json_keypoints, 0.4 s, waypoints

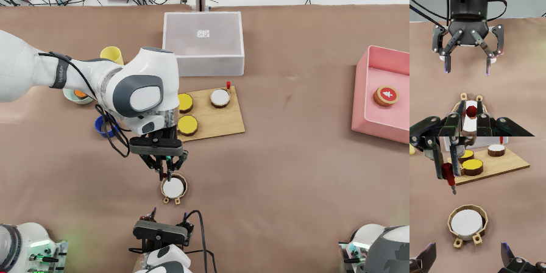R 98 89 73, 75 -8 -66, -14 -99 -4, 84. L 191 103 141, -62 2 -78, 5 100 -2, 14. Camera 19 -15 867, 37 1 -93, 0 -100 0
{"right": {"points": [7.7, 98.7, 151.8, 104.6, 141.0, 74.7, 90.4, 37.9, 70.7]}, "left": {"points": [265.7, 100.5, 234.8, 191.9, 119.5, 140.6, 190.2, 85.6, 141.2]}}

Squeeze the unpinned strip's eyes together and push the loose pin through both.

{"right": {"points": [9.7, 112.7, 122.8, 113.6, 153.1, 54.4, 101.5, 49.3, 54.5]}, "left": {"points": [271.8, 84.6, 201.0, 196.1, 103.9, 109.4, 193.8, 84.0, 109.3]}}
